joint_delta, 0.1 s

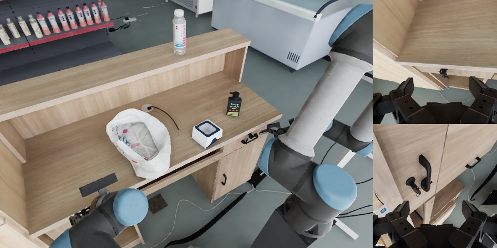R joints -256 -59 138 -126 -49 -25, 346 -492 -54, 50 66 -56, -69 -9 -72, 85. L joints -248 -119 157 -118 -48 -79, 339 285 100, 57 37 -73, 22 -93 -30, 85. Camera -66 184 777, 60 -35 -71, -51 -86 0

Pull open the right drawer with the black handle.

R493522489501507498501 L500500500500500500501
